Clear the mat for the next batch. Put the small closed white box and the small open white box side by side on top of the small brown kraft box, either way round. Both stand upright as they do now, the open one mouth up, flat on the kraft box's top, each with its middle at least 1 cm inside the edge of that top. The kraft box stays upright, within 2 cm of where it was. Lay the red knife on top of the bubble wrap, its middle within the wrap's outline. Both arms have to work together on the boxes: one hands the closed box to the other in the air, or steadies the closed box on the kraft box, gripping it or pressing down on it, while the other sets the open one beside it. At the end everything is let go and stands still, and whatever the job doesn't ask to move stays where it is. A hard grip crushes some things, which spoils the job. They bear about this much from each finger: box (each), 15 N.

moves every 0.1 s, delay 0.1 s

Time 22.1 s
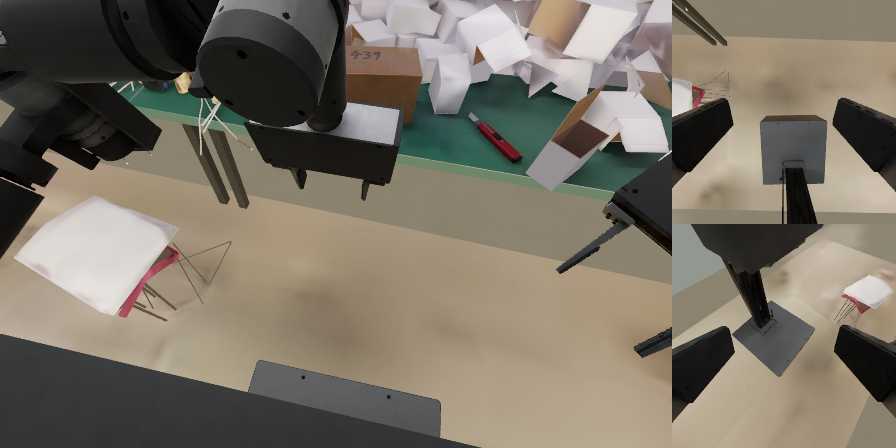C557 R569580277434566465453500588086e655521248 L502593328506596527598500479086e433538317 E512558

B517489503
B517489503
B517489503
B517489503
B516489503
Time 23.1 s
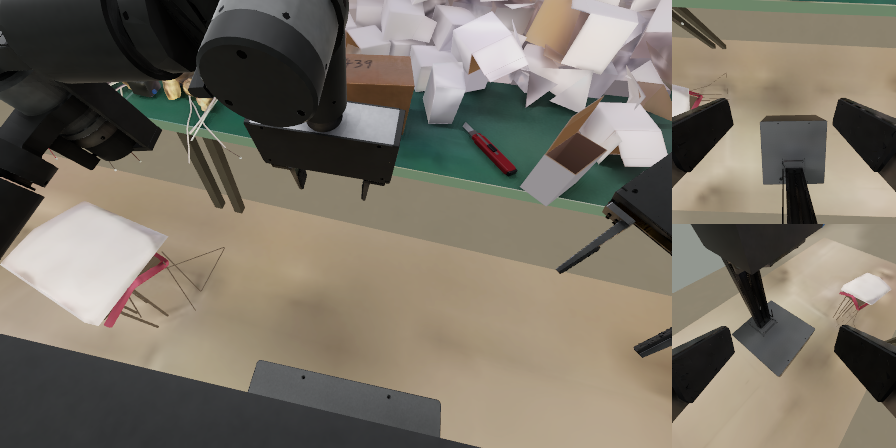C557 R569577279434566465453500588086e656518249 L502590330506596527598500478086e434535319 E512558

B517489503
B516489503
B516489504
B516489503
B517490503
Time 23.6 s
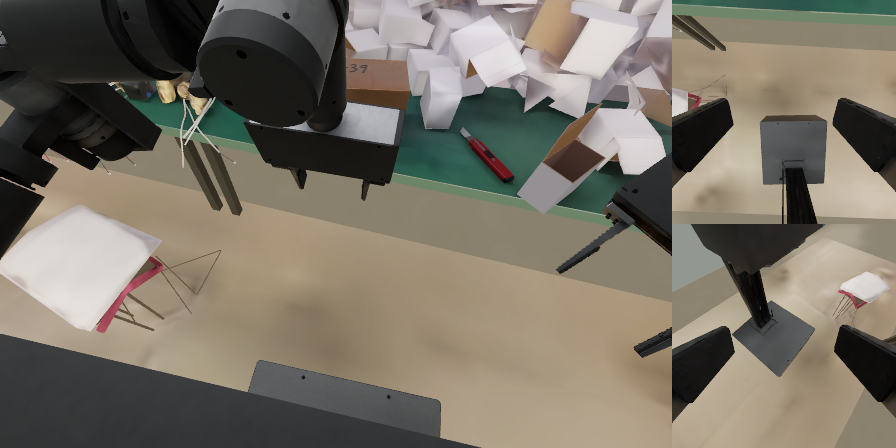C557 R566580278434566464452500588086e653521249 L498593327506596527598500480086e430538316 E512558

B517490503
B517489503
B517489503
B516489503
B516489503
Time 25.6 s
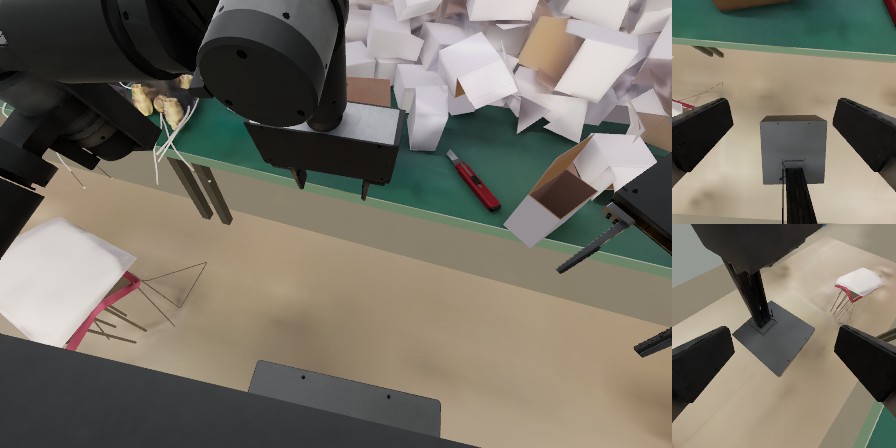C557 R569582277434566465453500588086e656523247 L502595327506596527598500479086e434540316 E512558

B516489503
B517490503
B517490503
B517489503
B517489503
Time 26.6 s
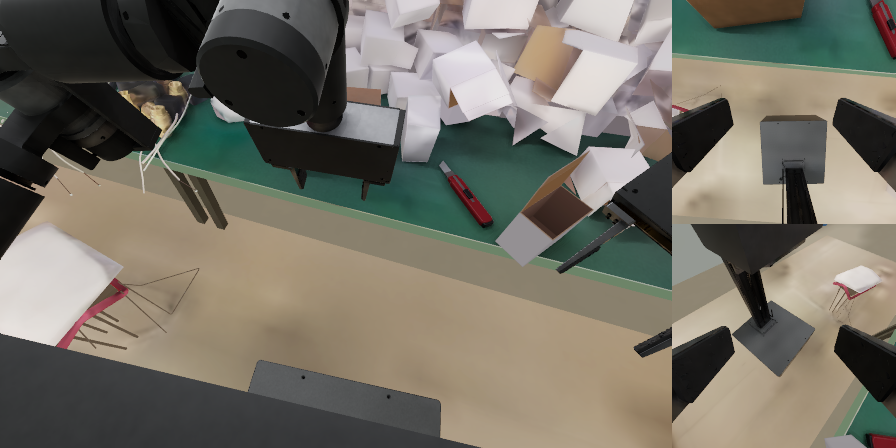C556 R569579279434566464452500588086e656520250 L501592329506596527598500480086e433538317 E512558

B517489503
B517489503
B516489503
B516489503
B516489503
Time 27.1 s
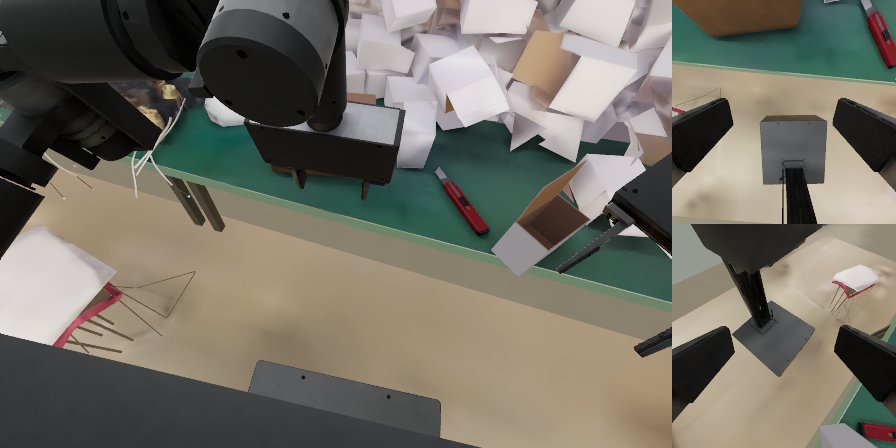C557 R567580277434566465453500588086e654521247 L500593327506596527598500479086e432539316 E512558

B517489503
B517489503
B517489503
B517489503
B516489503
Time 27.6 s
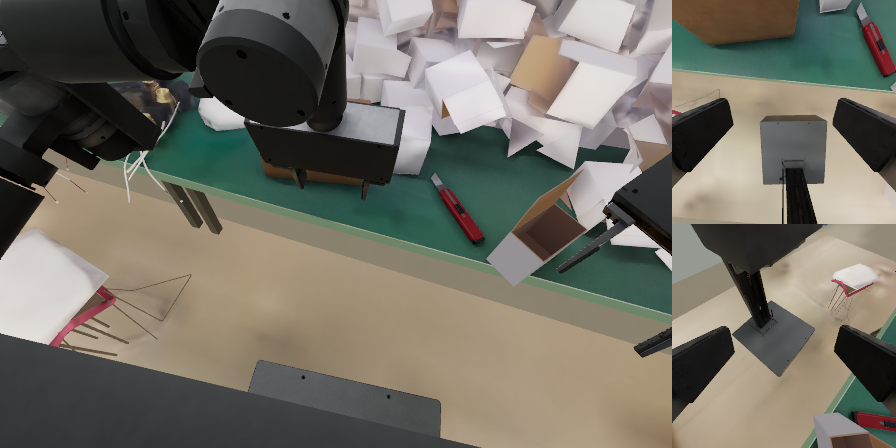C557 R571582277434566465453500588086e658523247 L504595328506596527598500478086e436541317 E512558

B516489503
B516489503
B516489504
B517489504
B517489503
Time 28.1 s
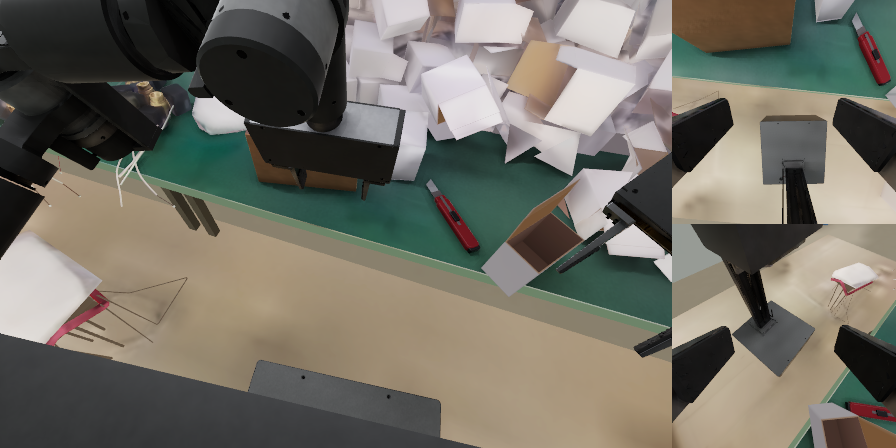C557 R568581278434566464452500588086e655521248 L501594328506596527598500479086e433539316 E512558

B517489503
B517489503
B516489503
B516489503
B516489503
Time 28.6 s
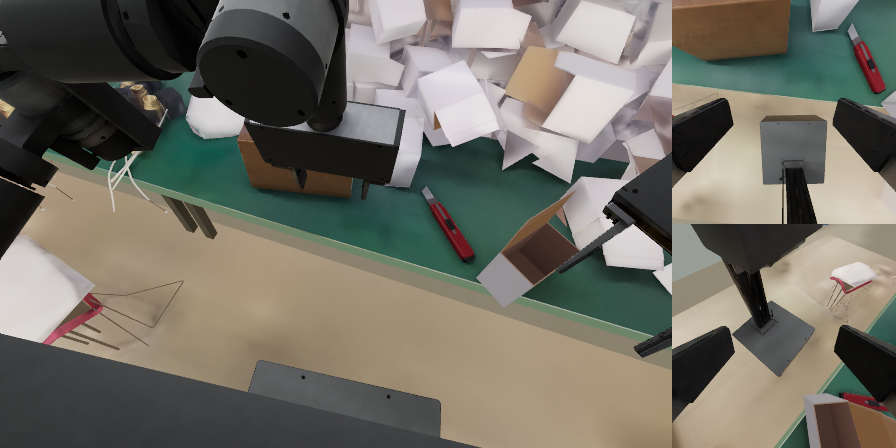C557 R570581277434566465453500588086e656522247 L503594328506596527598500478086e435540318 E512558

B517489503
B517489503
B517489503
B517489503
B516489503
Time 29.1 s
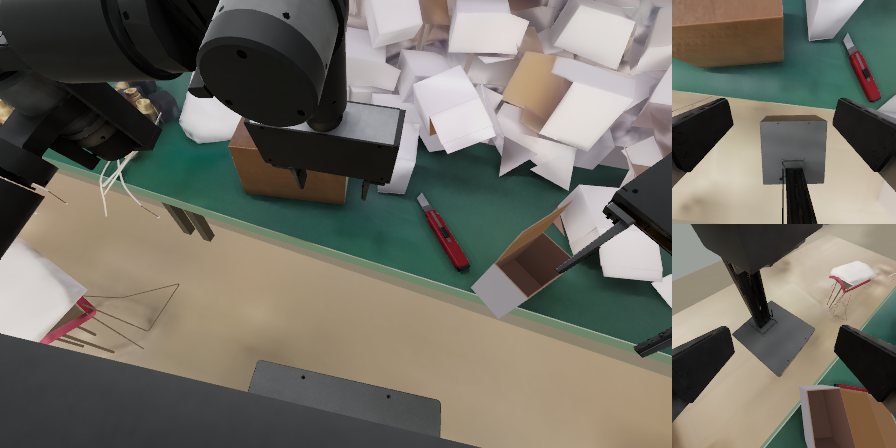C557 R573578273434566465453500588086e659519244 L505591324506596527598500479086e437537313 E512558

B516489503
B516489503
B516489503
B517489503
B517489503
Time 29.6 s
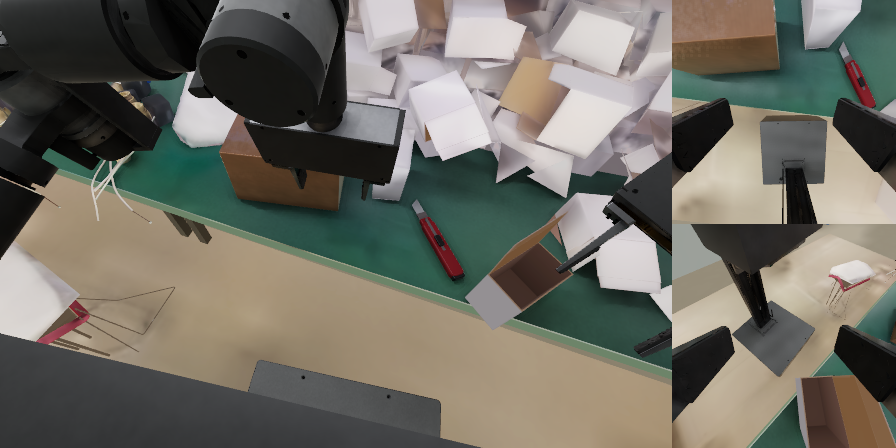C557 R569579280434566464452500588086e656520251 L502592330506596527598500479086e434537319 E512558

B517489503
B517489503
B516489503
B516489503
B516489503
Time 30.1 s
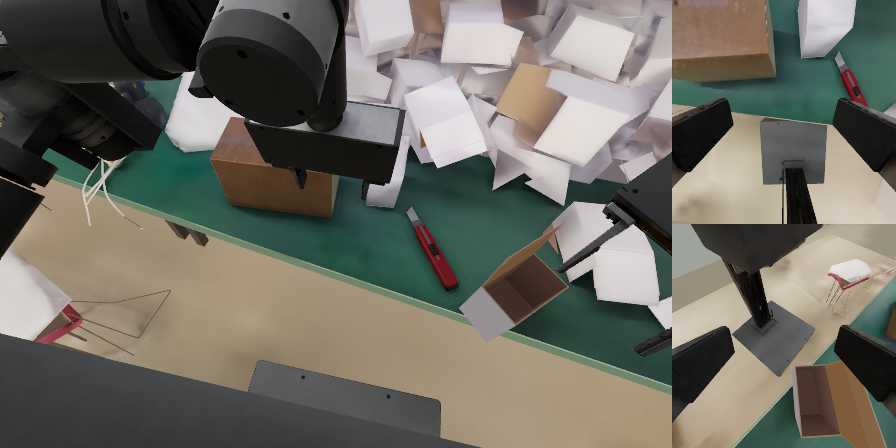C557 R565580275434566465454500589086e651521244 L499594326506596527597500478086e431539316 E512558

B516490503
B517489503
B517489503
B517489503
B517489503
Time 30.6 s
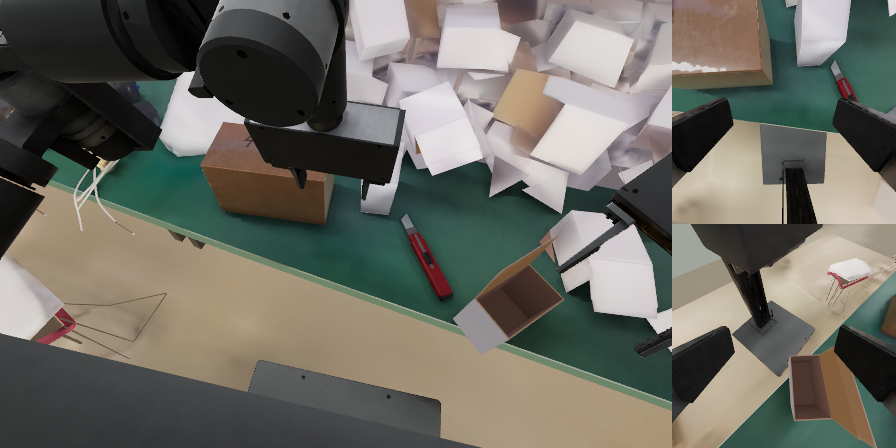C556 R569577280433566466455500589086e655518248 L503591332507596526597500477086e434536322 E512558

B516489503
B516489503
B516489503
B516489503
B517489503
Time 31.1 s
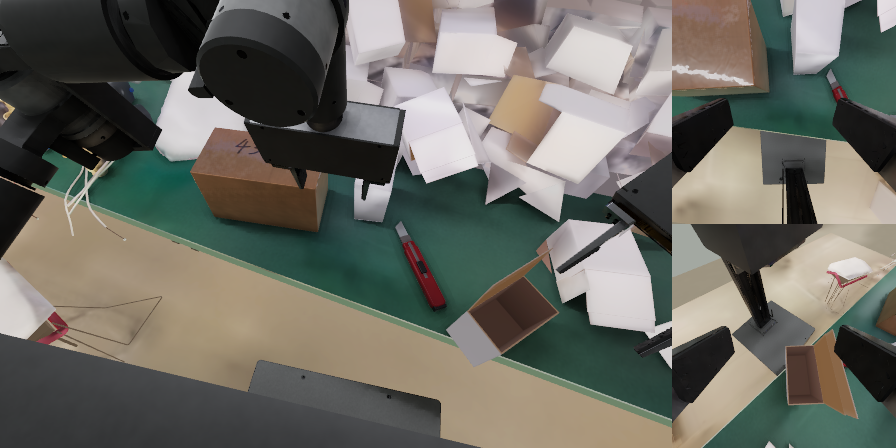C557 R570581277434566465453500588086e656522247 L503594328506596527598500478086e435539317 E512558

B517489503
B517489503
B517489503
B516489503
B516489503
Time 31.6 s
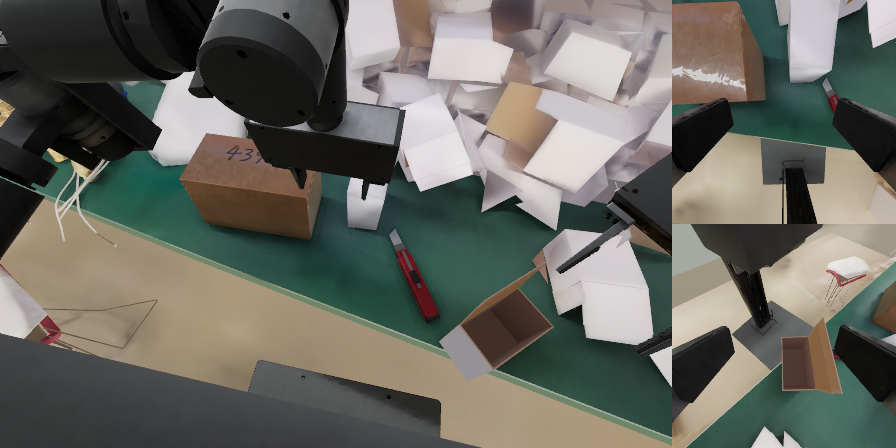C557 R566578277433566466454500589086e652519246 L499592329506596526597500477086e431537319 E512558

B516489503
B516489503
B517489503
B517489503
B517489503
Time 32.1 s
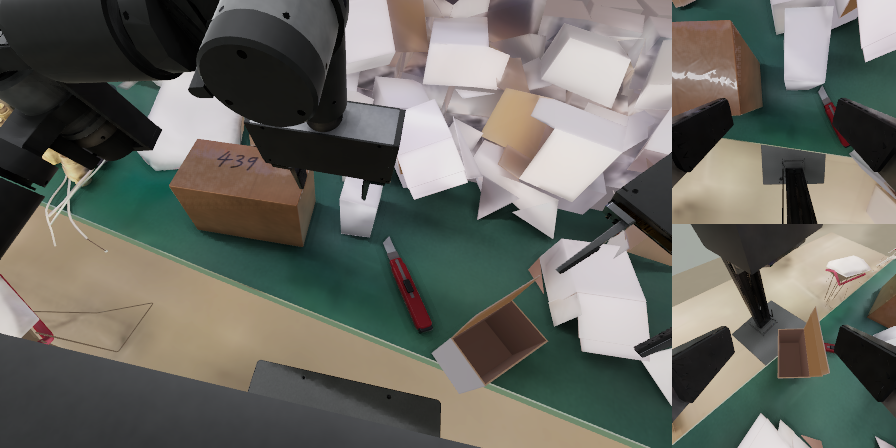C557 R568581277433566466454500589086e654522246 L502594328506596526597500477086e434539318 E512558

B517489503
B516489503
B516489503
B516489503
B516489503
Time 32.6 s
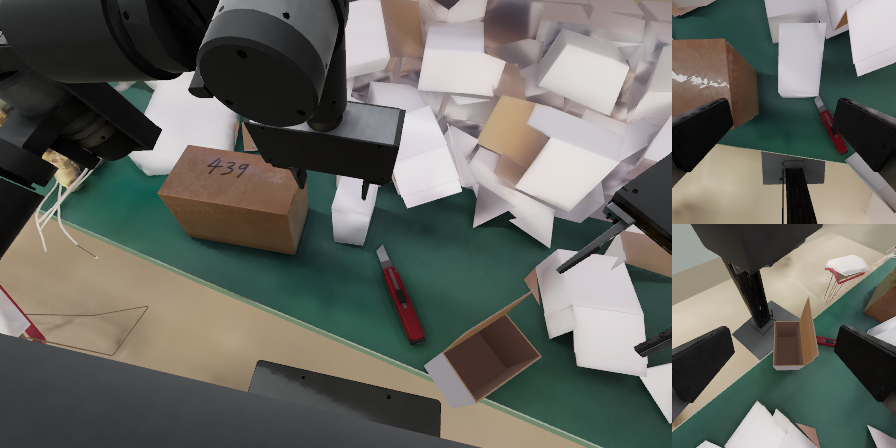C557 R565580271434566465453500588086e651521242 L498593322506596527598500479086e430538311 E512558

B517489503
B517489503
B517489503
B517489503
B512492503
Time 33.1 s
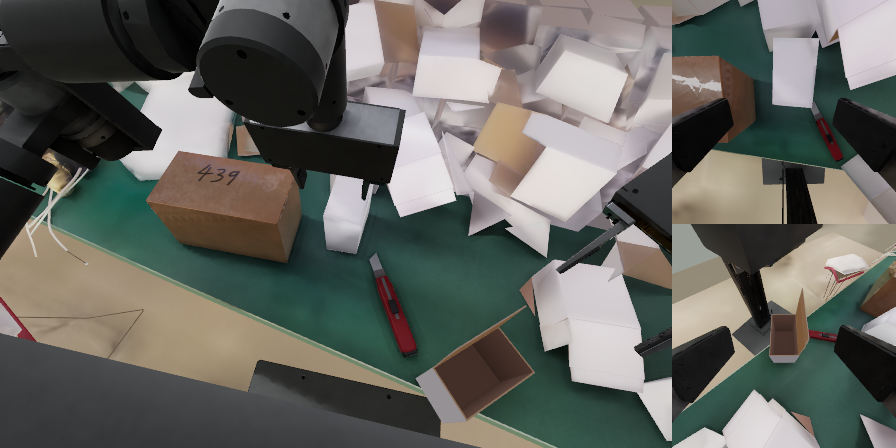C557 R567580275434566465453500588086e653521245 L500593326506596527598500478086e432538315 E512558

B508495502
hold
hold
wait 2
R499505500 L501503500
R499511499 L502506501
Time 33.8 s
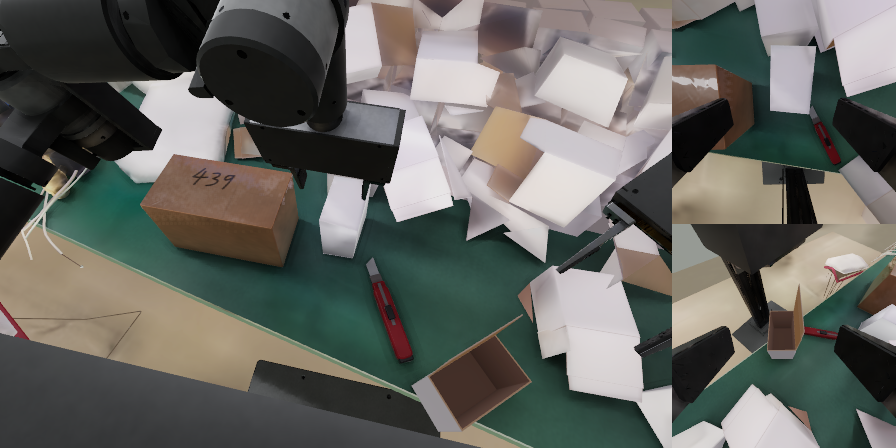C557 R569582276434566465453500588086e655522246 L502595327506596526598500478086e434540316 E512558

R499514498 L502508501501501500500
R499514499e494492501 L502508501
R499514499e493490502 L501508501
R499514499 L501508501500501500500e497497501
R499512499 L502508500e497495500
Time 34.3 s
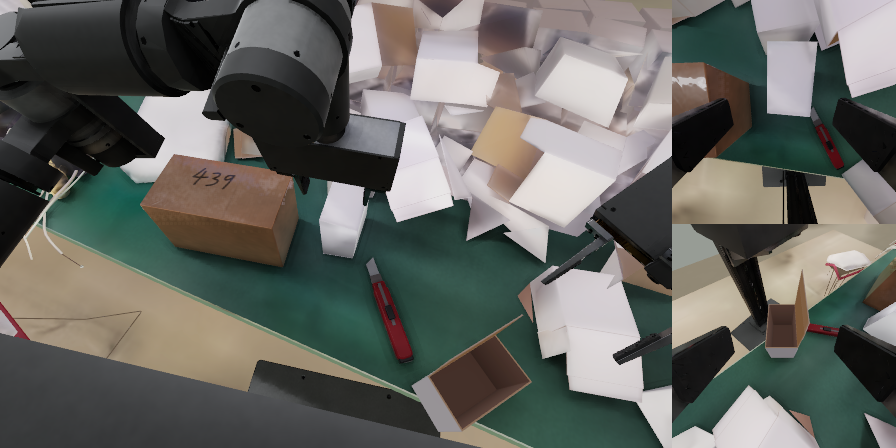C557 R568589276434566465453500588086e654521247 L503600327506596527597500477086e434542317 E512558

R499512499 L502507501
R499514499 L502508501500501500500
R499514498 L501508501
R499514498e498500504 L501508501500501500500
R499514499e497500504 L502508501
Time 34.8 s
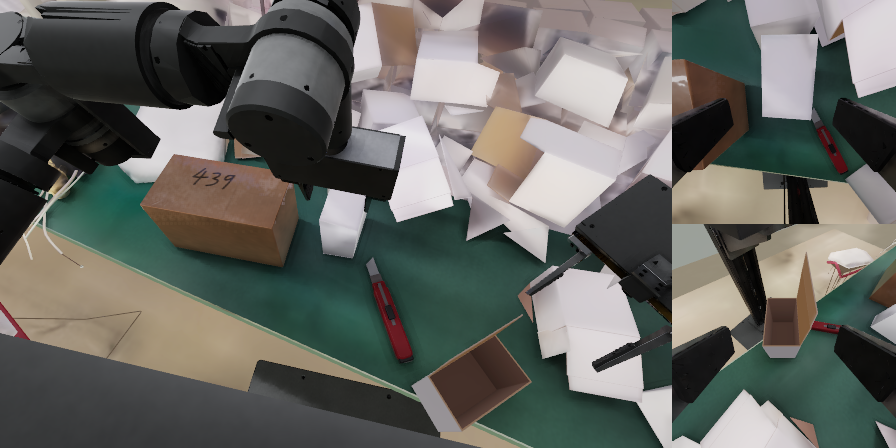C557 R568597275434566464453500588086e654524249 L504603328507596527597500476086e433542317 E512558

R499514499 L502508501500501500500
R499512499 L502507501e498498500
R499512499 L501507501e498497500
R499513499 L501507502
R499514498 L501508502
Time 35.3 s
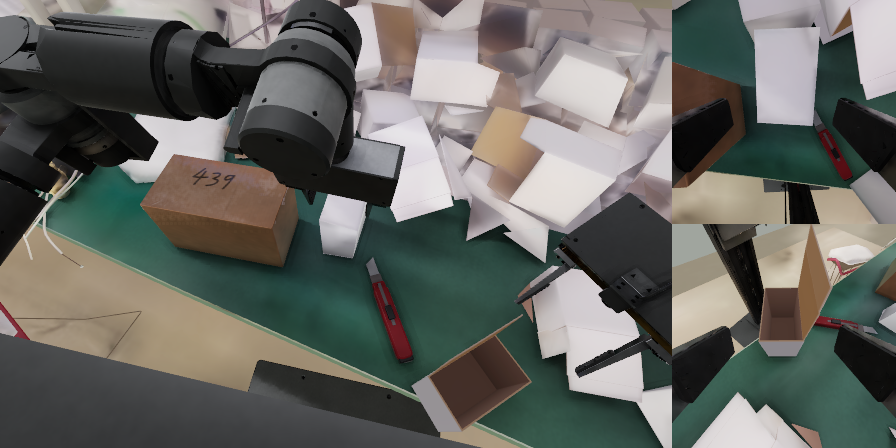C557 R567603275434566465453500588086e654525251 L504608328507596527597500475086e433543317 E512558

R499514498 L501509502
R500514499 L501508502500501500500
R500514499 L501508502
R499513499 L501507501
R496512497 L500507502
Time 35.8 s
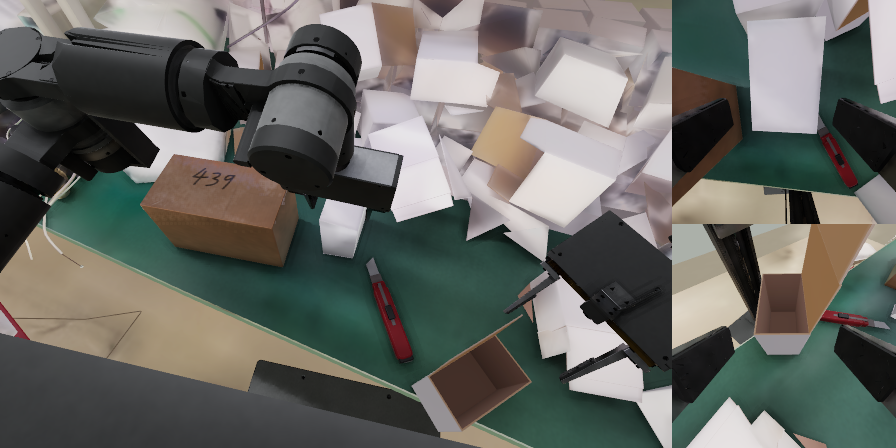C557 R566611274434566465453500588086e654529253 L505612329507596527597500474086e433545317 E512558

R494511496500500499500 L500508502
R493511496 L501509502e498499500
R493512496 L501509503e499498500
R493512496 L500508503
R494510496 L500507502
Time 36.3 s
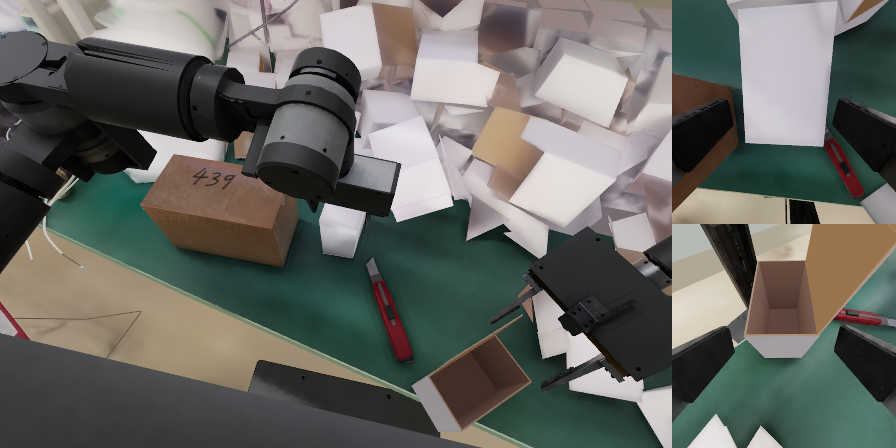C557 R563617272434567465453500589086e653531255 L505616331507596527597500474086e433546318 E512558

R495509497 L501506502
R495508497 L501506502
R494507497 L501506501
R494505497 L500505501
R495505497 L500504501
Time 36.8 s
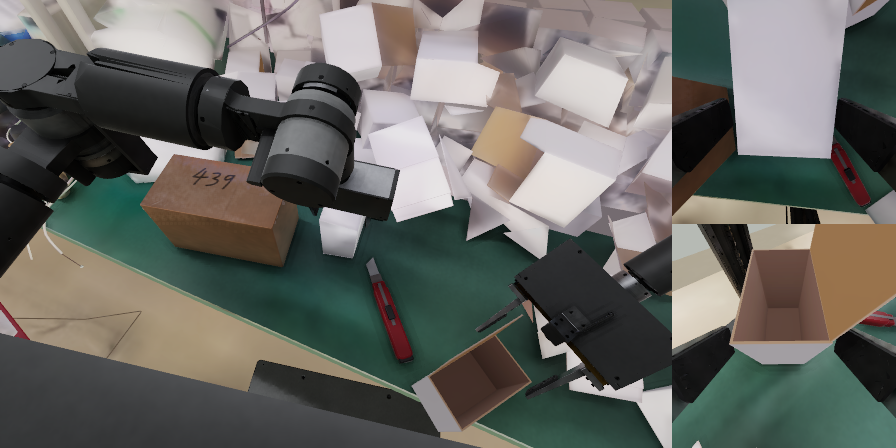C557 R560621271434567465453500588086e652533257 L506619331507596527596500474086e433548318 E512558

R496505497 L500503501
R496504498 L500503501
R497503498 L501503501
R497503498 L501503501
R497503498 L500503501
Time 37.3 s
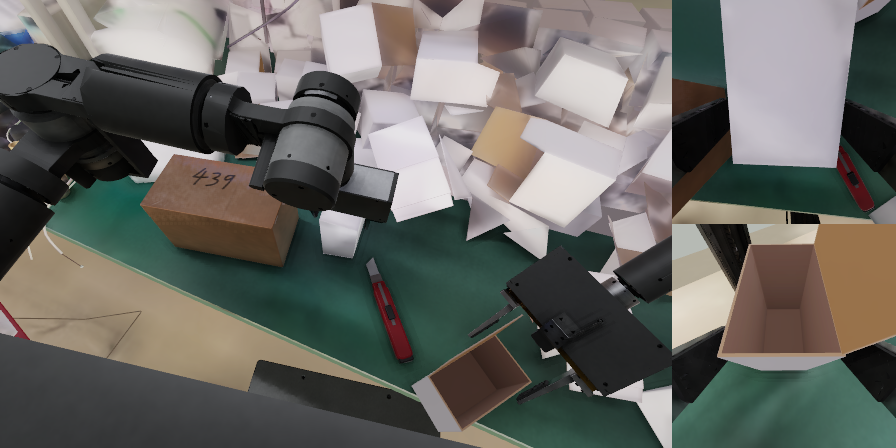C557 R558623269434567465453500588086e651534258 L506621332507596527596500474086e433549318 E512558

R497503499 L500502501
R498503499 L500502500e499495500
R498502499 L500502500e499495500
R498502499 L500501501
R498502499 L500501501
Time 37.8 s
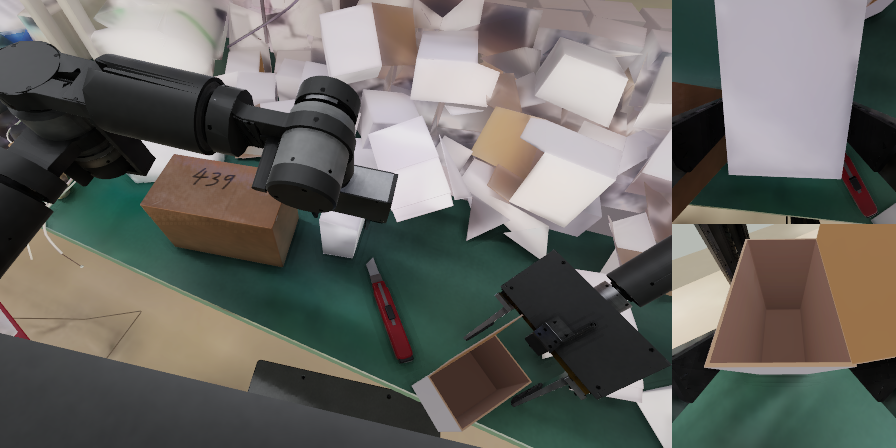C557 R557624269434567465453500588086e651535259 L506622332507596527597500474086e433548318 E512558

R498502499 L500502500
R498502499 L500502500
R498502499 L501501501
R498502499 L501501501
R498502498 L500502500
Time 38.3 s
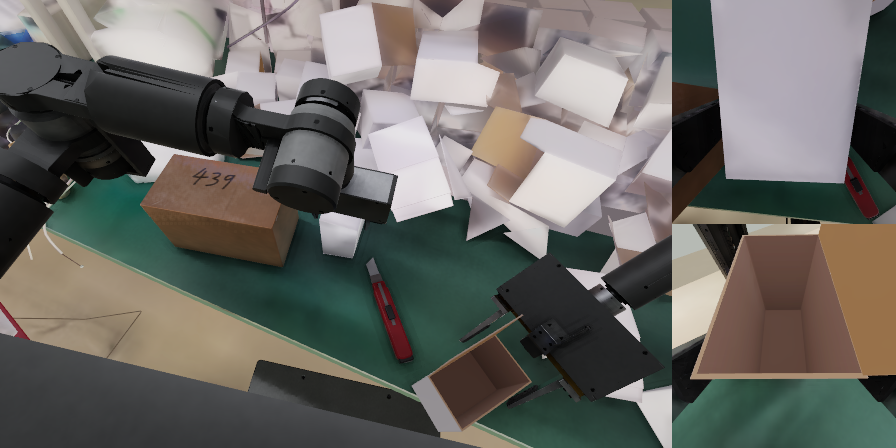C557 R556625268434567465453500588086e651536260 L506623332507596527596500474086e433549318 E512558

R498502499 L500502500
R498502499 L500501501
hold
hold
hold
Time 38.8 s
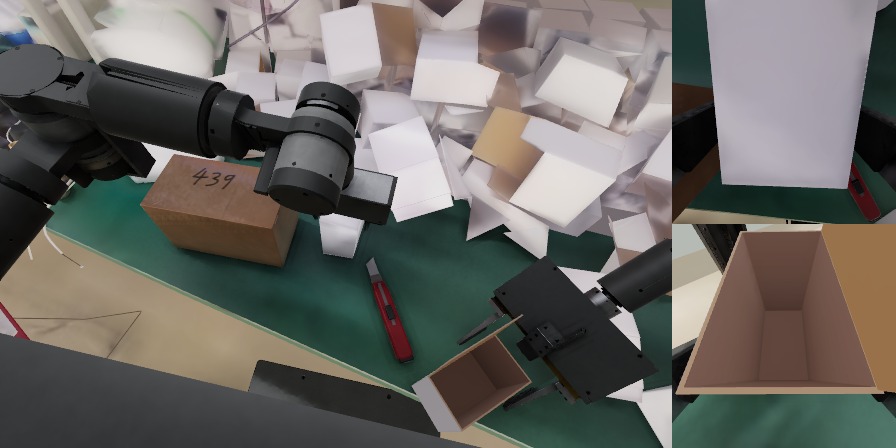C557 R555626268434567465453500588086e650536260 L506624332507596527596500474086e433549318 E512558

hold
R500500500500500500495 L500500500500500500495
R500500500500500500495 L500500500500500500495
R500499500500500500495 L500500500500500500495
R500499500500500500495 L500500500500500500495
R500500500500500500495 L500500500500500500495
R500500500500500500495 L500500500500500500495
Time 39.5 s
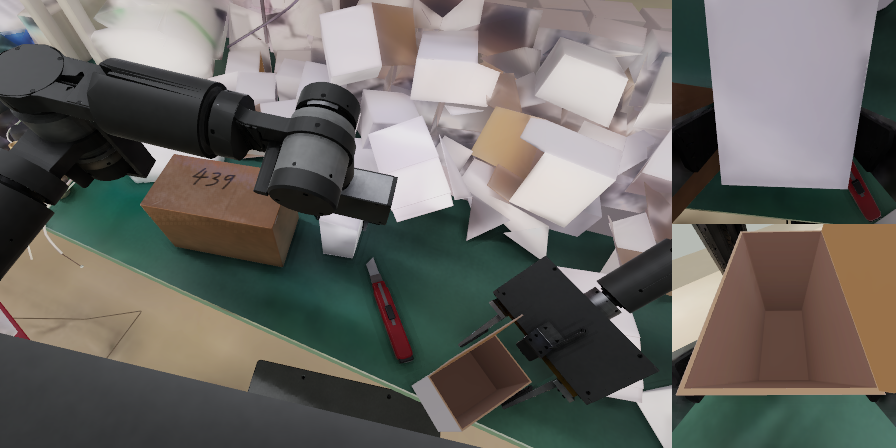C557 R555626268434567465453500588079e650536261 L506624332507596527596500474077e433549318 E512558

R500500500500500500495 L500500500500500500495
R500500500500500500495 L500500500500500500495
R500500500500500500495 L500500500500500500495
R500500500500500500495 L500500500500500500495
R500499500500500500495 L500500500500500500495
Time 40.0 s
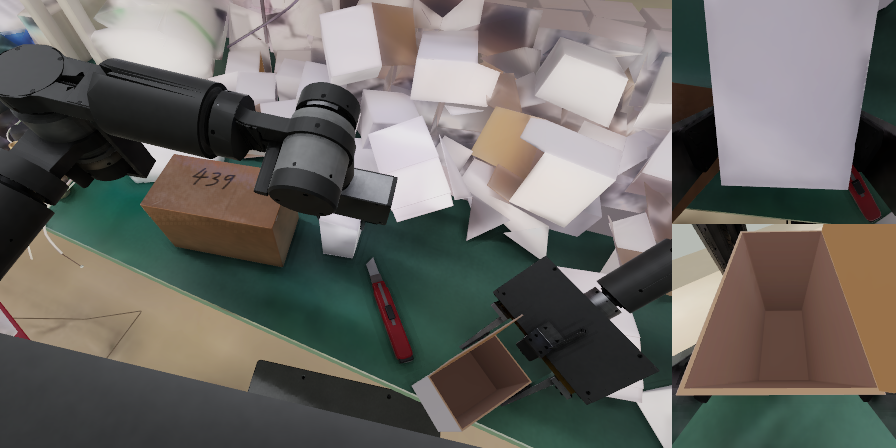C557 R555626268434567465453500588071e650536261 L506624332507596527596500474069e433549318 E512558

R500499500500500500495 L500499500500500500495
L500499500500500500495
L500500500500500500495
L500500500500500500495
L500499500500500500495
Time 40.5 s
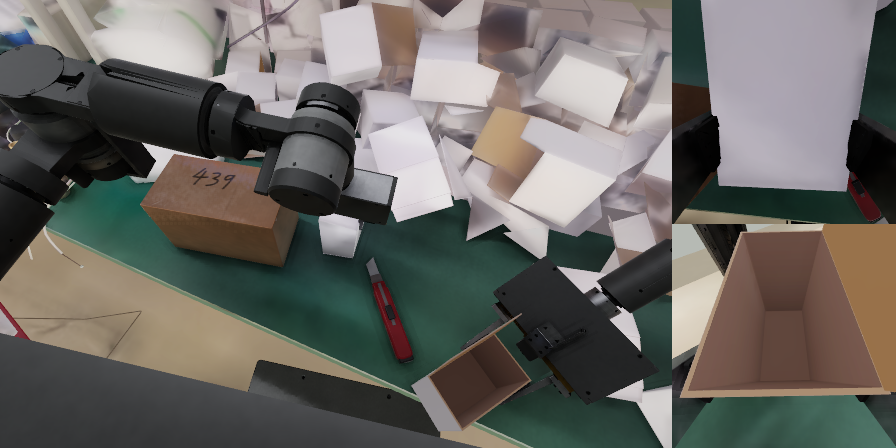C557 R555626268434567465453500588069e650536261 L506624332507596527596500474062e433549318 E512558

L500500500500500500495
L500500500500500500495
hold
hold
L500500500500500500508
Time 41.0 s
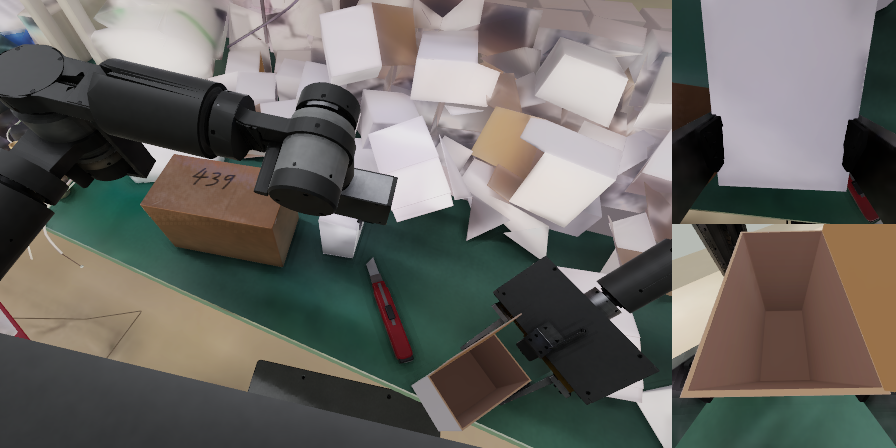C557 R555626268434567465453500588069e650536260 L506624332507596527596500474059e433549318 E512558

hold
hold
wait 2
R500494500 L500494500
R500488500 L500488500
R500486501 L500485500
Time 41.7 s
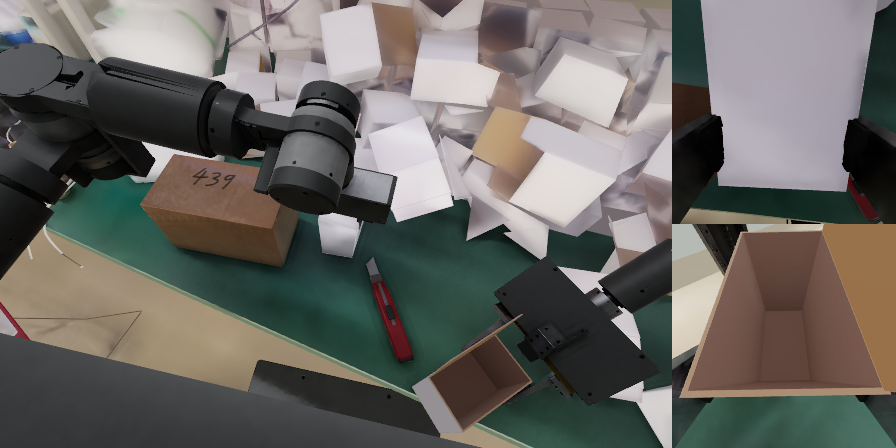C557 R555624267435567464453501588069e650535260 L506622333507596527596500474059e433548318 E512558

R500486500 L500485500
R500486500 L500486500
R500485500 L500486500
R500485500 L500485500
R500486500 L500485500
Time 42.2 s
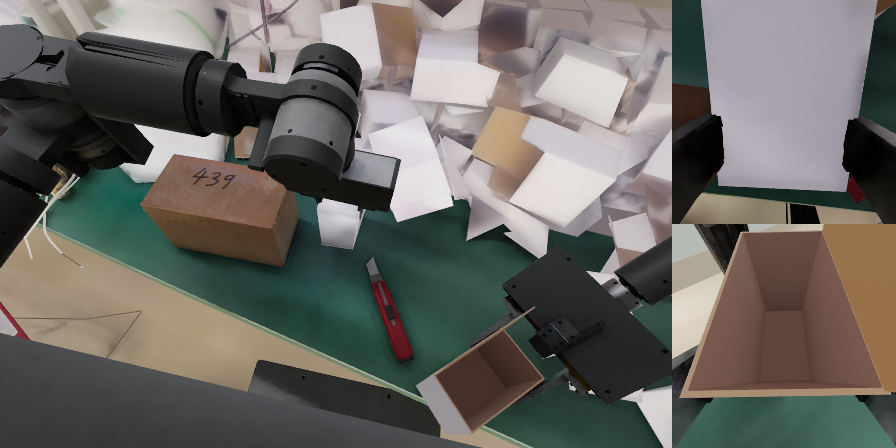C557 R555617267435567464452501588069e650531258 L505614333507596527597500474059e433544317 E512558

R500492501 L500491500
R500497501 L500498500
hold
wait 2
R497496503 L499494500
R493492506500502500500 L497490500
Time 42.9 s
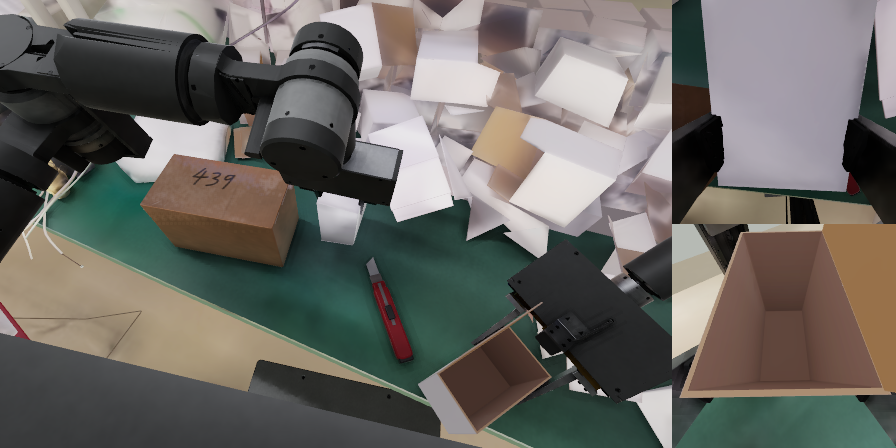C557 R555614268435567465453501588069e650529257 L505612333507596527597500474059e433542317 E512558

R491491507 L496488501
R491491506500502500500 L496488501
R491490506 L496488500
R492490507500502500500 L496488500
R491491507 L496488500
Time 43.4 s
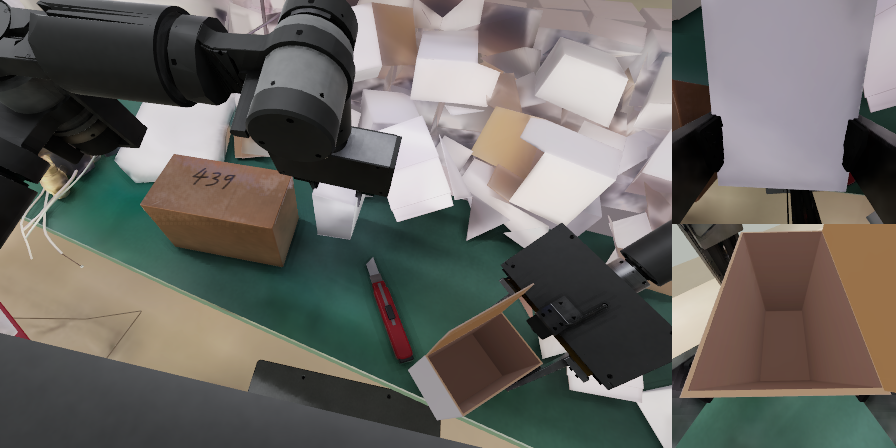C557 R550609271433567467456501590069e648527258 L504605333507596527596500474059e432539317 E512558

R493492506501502500500 L497490500
R493492506 L497490501
R492491506500502500500 L496489501
R491491506 L496488500
R491491507500502500500 L496488500
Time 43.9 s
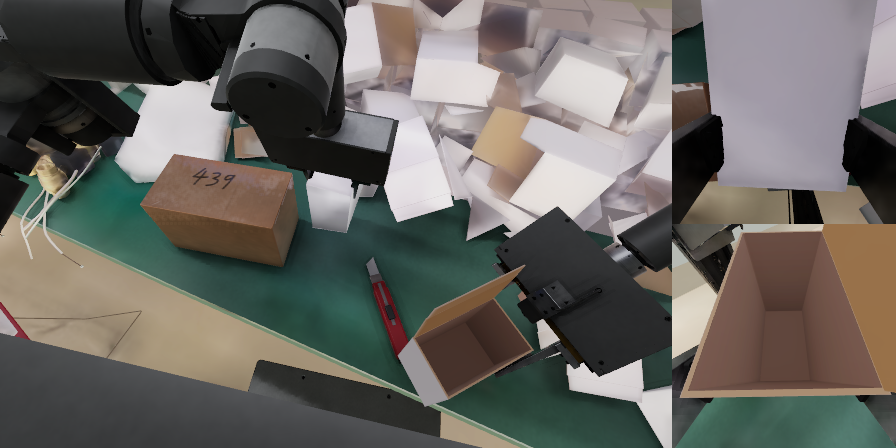C557 R546605274432567469459501591069e646524259 L502600333507596527596500474059e430536316 E512558

R491491507 L496488500e495488498
R492490507500502500500 L496488501e495488498
R492490506 L496487501
R493492505500502500500 L496490500
R492492506 L496491500
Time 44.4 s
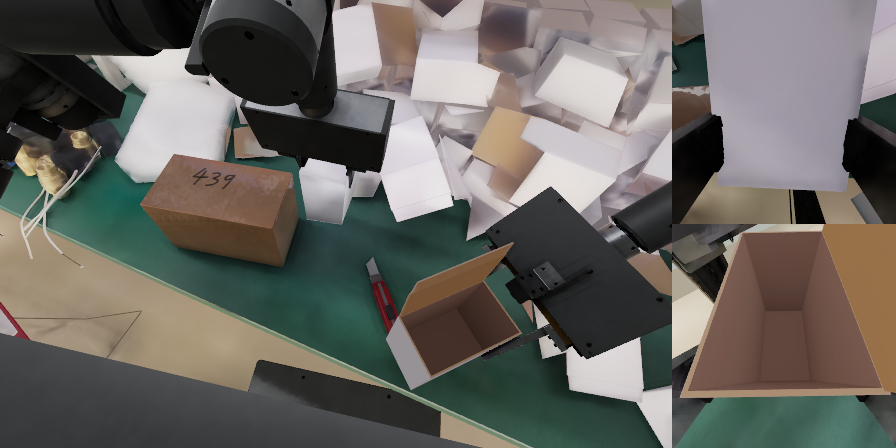C557 R542600278431567472463501593069e643522260 L500594333507596527596500474059e428532316 E512558

R492491507501502500500 L495490500
R491491507501502500500 L494489500
R491491506500502500500 L494488501
R491491506500502500500 L495488501500499500500
R492491507500502500500 L495489500
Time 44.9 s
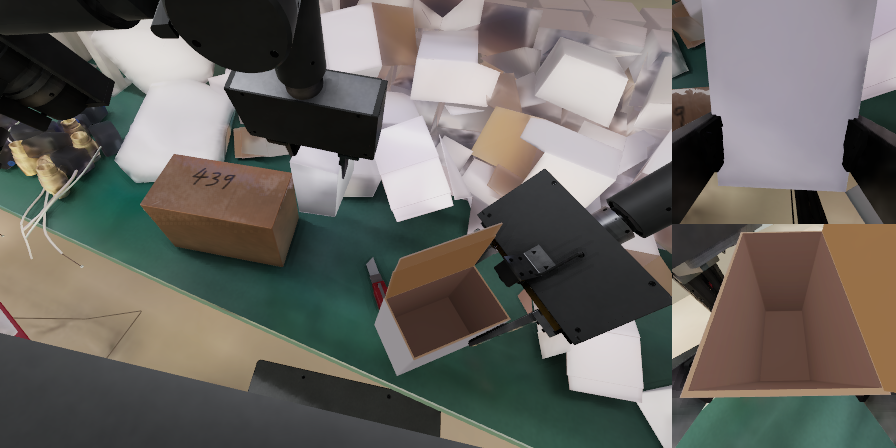C557 R537595281430567474466501594069e641520261 L497588333507596527597500474059e426529315 E512558

R492490507500502500500 L494489500
R493492506 L495491501
R492493506500502500500 L493494501
R491492506 L490495500
R490491507500502500500 L489495501
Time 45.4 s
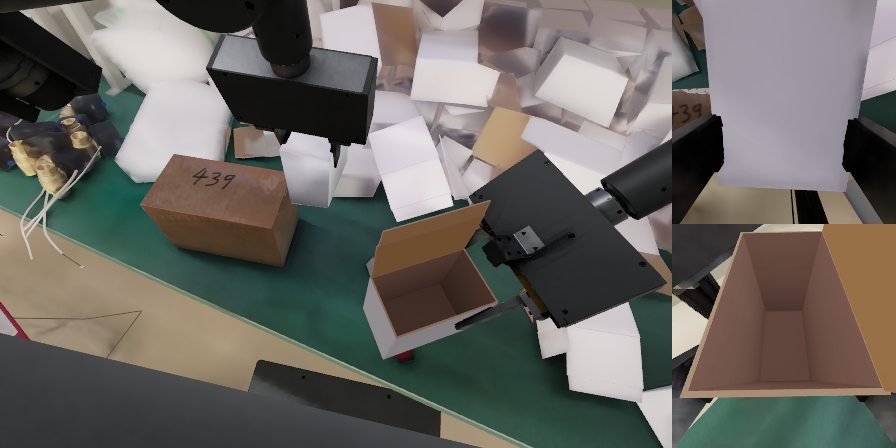C557 R533591285430567477470501595069e638517262 L493584333507596527597500475059e423527315 E512558

R490492507500502500500 L489495501
R491492507501502500500 L488496501500499500500
R491492507501502500500 L488496501
R491492507500502500500 L489495501
R492493506 L491496501
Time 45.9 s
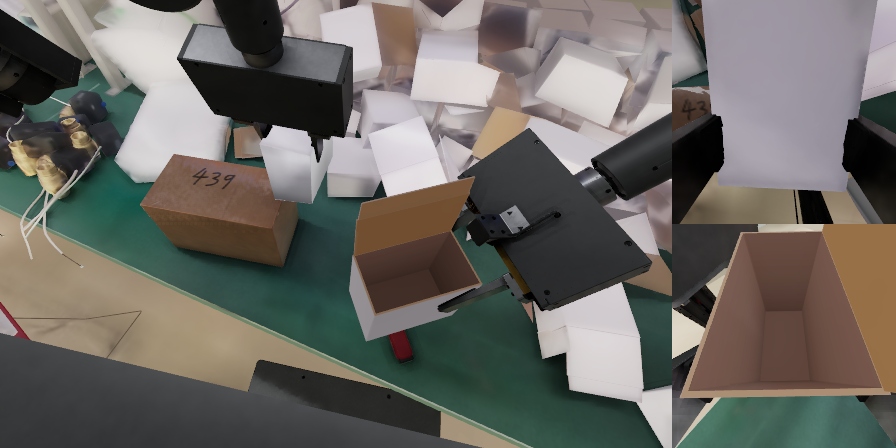C557 R528587288429567480474501596069e634515264 L487582334507596527597500476059e418527316 E512558

R491495507500502500500 L490498501
R490497508500503500500e489493502 L488499500500499500500
R489497508500503500500e489493502 L487500500
R489497509 L488500501
R489497509500502500500 L488500501
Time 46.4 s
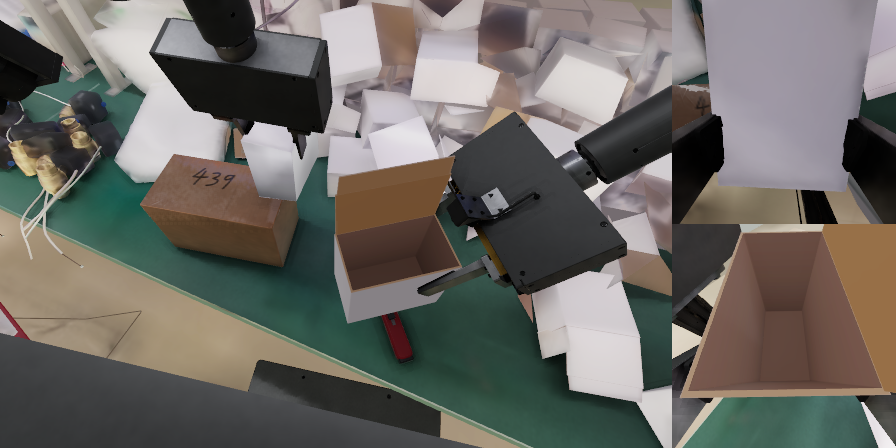C557 R523585292428567483477501597069e630513265 L482581334506596527597500476059e413527317 E512558

R489497508500503500500 L487500501
R489497508500503500500 L487500501
R491498507 L490500501500499500500
R491499507500502500500 L490499501
R489500508500503500500 L489499500
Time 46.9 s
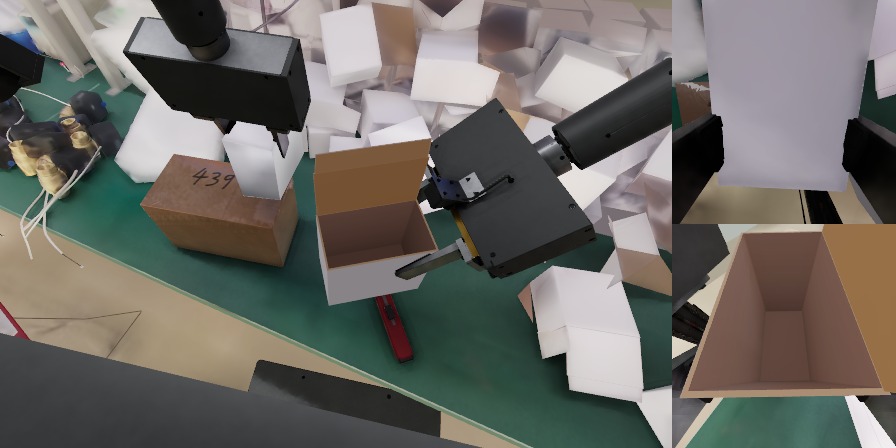C557 R518584297427567486482501598069e625512267 L475581334506596527597500477059e407528317 E512558

R488500509501503500500 L488500500
R489500509500502500500 L487500501
R489500508500502500500 L487500501500499500500
R488500508500503500500e488496502 L488500501
R488500509500503500500e487495502 L488500501
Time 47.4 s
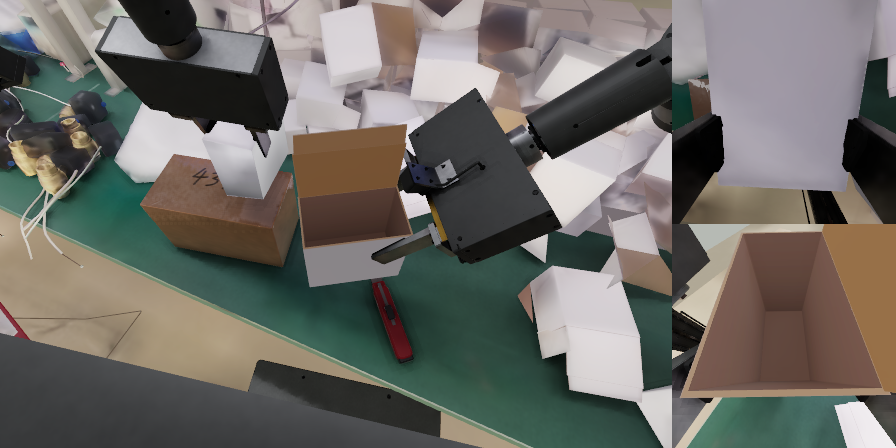C557 R511584301427567490487501599069e620512269 L469581335506596527598500478059e401529317 E512558

R491499508 L489500501
R491500507500502500500 L489500501
R489500508500503500500 L488500501500499500500
R488500509 L488500501
R489500509500502500500 L488500500
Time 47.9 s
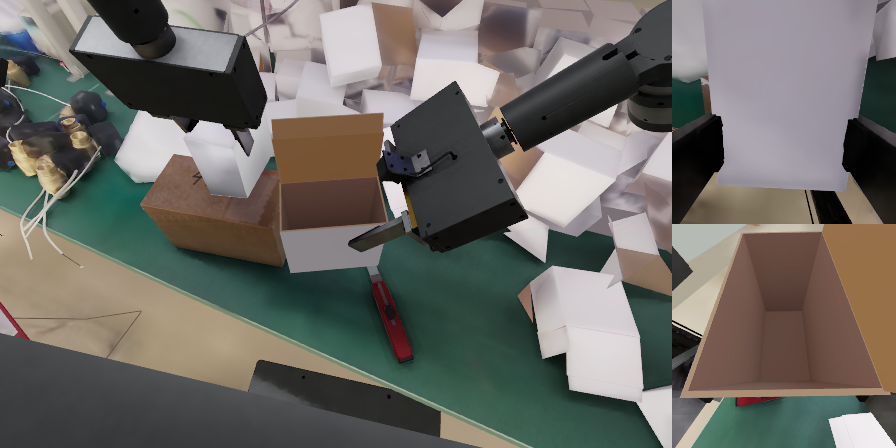C557 R506583306426567493491500600069e614511271 L463581335506596527598500479059e395530317 E512558

R489500508500503500500 L488500500
R489500508500503500500 L488500501
R489500509500503500500 L487500501500499499500
R490500507 L489500501
R490500507501502500500 L490500501
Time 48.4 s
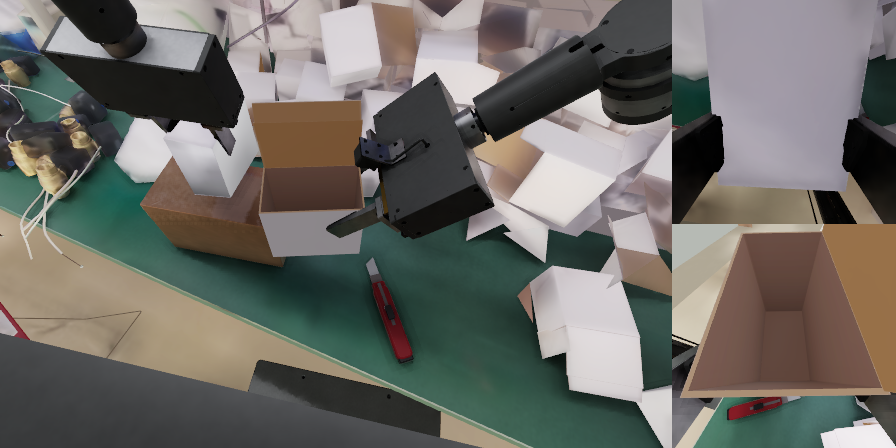C557 R500583310426567497496501600069e609512273 L456581335506596527598499480059e390532316 E512558

R489500508500502500500 L488500500
R489500509500503500500 L487500500
R489500508 L488500501
R489500508500502500500 L488499501500499500500
R488500508500503500500 L487500501
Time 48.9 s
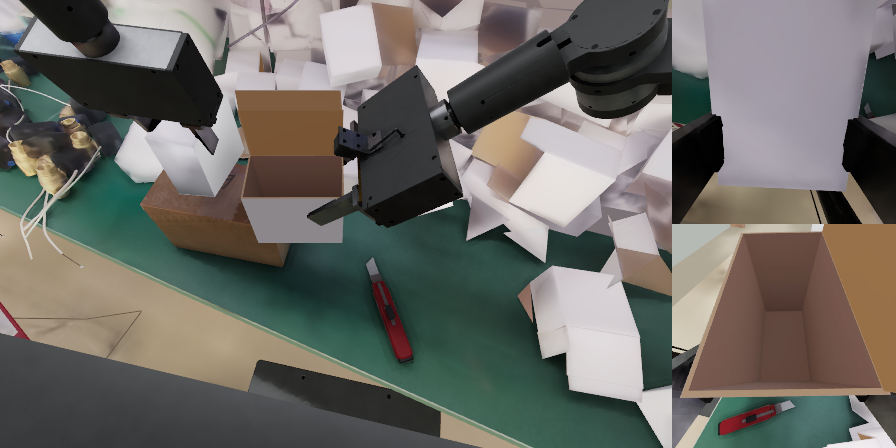C557 R495583315426567500501500600069e603512274 L450581335506596527598499480059e384534315 E512558

R488500509500503500500 L488500501
R490500507 L490500500
R491500507500502500500 L490500500
R490500508500503500500 L488500501e494508500
R489500508500503500500 L487500501499499500500e493509500
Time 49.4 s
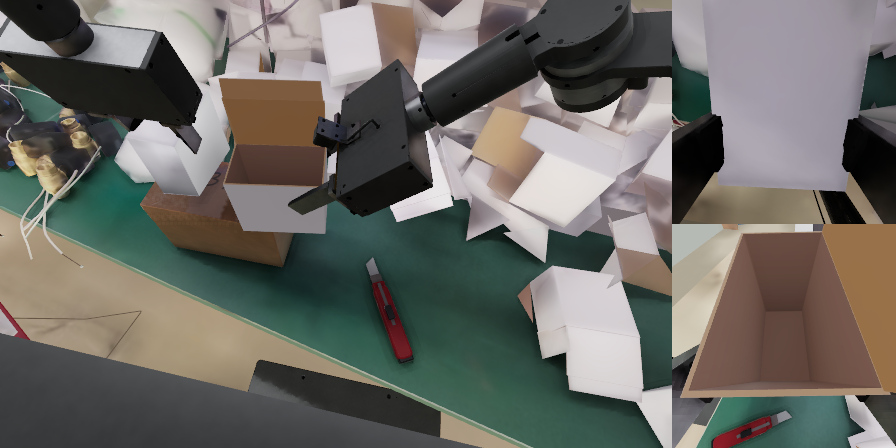C557 R489583319426567504506501600069e597513275 L444581335506596527598499480059e379535314 E512558

R488500509 L487500501
R488500509500502500500 L488500501
R489501508500503500500 L488500500
R489500508500503500500 L487500500500499500500
R490500507 L489500501
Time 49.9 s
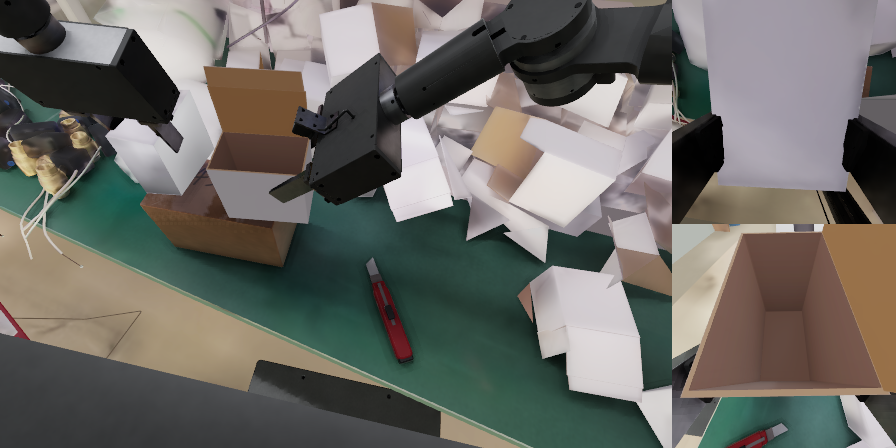C557 R483583324426567508511501599069e591514276 L438581336506596527598499482059e375539313 E512558

R490500506500502500500 L495505501
R489500508500503500500 L499510500
R489500508 L500512500e501512503
R489501508500502500500 L500511500e501513504
R489501508500503500500 L500511500
